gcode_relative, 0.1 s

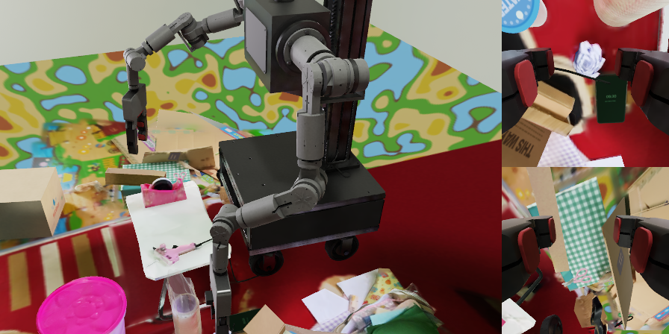R 593 -554 272, 6 -4 -100, -43 -90 1, 106. L 413 426 74, 5 -1 -100, -13 -99 0, 106. Base. Camera 569 1415 1435, -22 -80 -56, -96 26 0

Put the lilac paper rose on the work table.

T1 G91 G1 X0.0 Y0.0 Z0.0 A0.0 B0.0 C0.0 S105.8
T2 G91 G1 X-2.4 Y0.2 Z-5.9 A0.1 B0.2 C0.0 S106.0
